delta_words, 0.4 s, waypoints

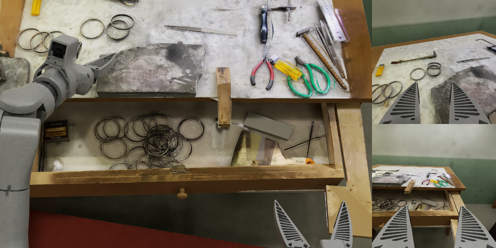R 242 939 279, 3 42 91, 100 -3 -2, 119. L -215 979 668, 25 57 78, 95 2 -33, 77. Camera 1060, 0 90 44, 100 0 0

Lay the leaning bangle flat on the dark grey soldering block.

L right 25 down 19 away 97 tipnear 3 cw 5 tipleft 1 open 2
